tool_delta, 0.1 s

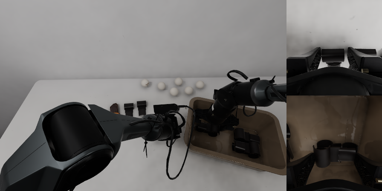R 243 541 322, 5 98 17, -96 0 29, 79. L 49 573 308, -3 91 42, -100 0 -8, 50. Camera 586, -1 75 66, 100 2 0

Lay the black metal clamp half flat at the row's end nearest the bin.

R499500482500500500490 L498502469500500500499
